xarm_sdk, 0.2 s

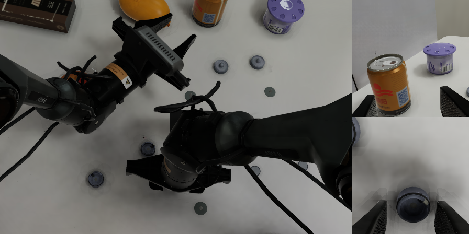R 169 -77 20, 0 0 -100, -8 -100 0, 38. L 417 -76 115, 73 -68 -6, -68 -73 -7, 50. Camera 3 -6 708, 39 -10 -92, -1 -99 10
right.set_servo_cartesian([169.0, -76.8, 20.4, -180.0, -0.1, -4.5])
right.set_gripper_position(320)
left.set_servo_cartesian([416.9, -76.4, 114.9, -132.9, -84.7, -90.0])
left.set_gripper_position(426)

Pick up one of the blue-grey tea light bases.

right.set_servo_cartesian([171.2, -78.8, 20.4, -180.0, -0.1, -4.3])
right.set_gripper_position(326)
left.set_servo_cartesian([417.0, -76.3, 115.2, -132.7, -84.7, -90.2])
left.set_gripper_position(429)
